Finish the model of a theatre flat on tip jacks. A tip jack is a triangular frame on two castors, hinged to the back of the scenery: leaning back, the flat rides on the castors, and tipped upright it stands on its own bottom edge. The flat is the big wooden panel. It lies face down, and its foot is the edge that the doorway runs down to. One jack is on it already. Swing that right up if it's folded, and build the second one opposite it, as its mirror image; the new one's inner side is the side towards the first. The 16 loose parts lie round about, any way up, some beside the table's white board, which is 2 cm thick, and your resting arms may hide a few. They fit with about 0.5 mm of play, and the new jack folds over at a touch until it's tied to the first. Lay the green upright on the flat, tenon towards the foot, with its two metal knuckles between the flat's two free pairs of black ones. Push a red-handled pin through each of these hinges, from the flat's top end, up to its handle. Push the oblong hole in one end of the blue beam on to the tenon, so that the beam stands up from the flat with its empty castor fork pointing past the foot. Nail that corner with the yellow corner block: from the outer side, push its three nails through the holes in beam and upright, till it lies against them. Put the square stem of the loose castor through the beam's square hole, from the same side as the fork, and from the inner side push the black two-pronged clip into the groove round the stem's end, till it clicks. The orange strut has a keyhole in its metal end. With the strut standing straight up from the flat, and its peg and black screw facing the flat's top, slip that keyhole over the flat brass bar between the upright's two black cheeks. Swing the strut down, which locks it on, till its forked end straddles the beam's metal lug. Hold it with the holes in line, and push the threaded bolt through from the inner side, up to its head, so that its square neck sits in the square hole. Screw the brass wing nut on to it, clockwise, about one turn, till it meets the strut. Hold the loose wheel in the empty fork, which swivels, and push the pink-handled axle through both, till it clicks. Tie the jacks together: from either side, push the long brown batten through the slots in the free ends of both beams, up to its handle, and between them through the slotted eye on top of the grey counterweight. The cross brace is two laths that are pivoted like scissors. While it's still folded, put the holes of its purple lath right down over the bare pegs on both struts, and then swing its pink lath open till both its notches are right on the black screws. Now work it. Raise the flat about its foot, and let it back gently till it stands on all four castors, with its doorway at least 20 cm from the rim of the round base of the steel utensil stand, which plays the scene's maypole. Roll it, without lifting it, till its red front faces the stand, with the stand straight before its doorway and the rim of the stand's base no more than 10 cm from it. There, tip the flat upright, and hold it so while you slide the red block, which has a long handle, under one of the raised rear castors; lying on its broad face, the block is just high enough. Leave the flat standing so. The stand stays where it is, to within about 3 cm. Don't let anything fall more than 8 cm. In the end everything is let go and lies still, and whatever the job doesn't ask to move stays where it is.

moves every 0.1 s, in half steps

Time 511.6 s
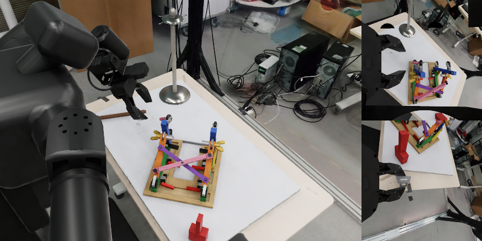C544 R534736341531585543555521419044e481614268 L471698466544589515484525404071e383654499

L452522526495494486500
L436524527495492488500
L436522529495490486500e361516414
L434522529495490486500e328450425
L430520529495492484500e314394430
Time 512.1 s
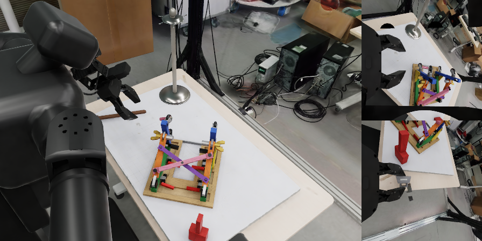C544 R534736341531585543555521419044e481614268 L459704474554583515496521402071e352657481

L418522528497496484500e315364416
L412526525497500486500e340358400
L409530521497500488500e374370395
L405536519495498490500e408388399
L411542521491492493500
